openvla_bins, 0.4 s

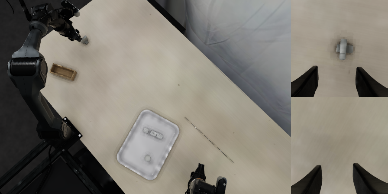R 197 348 870, 10 25 96, -28 93 -21, 39. L -334 -295 1011, 15 1 99, 78 61 -12, 47. Camera 1023, 0 -23 -97

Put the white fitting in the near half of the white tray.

128 128 128 128 128 128 100 127 127 128 128 129 127 121
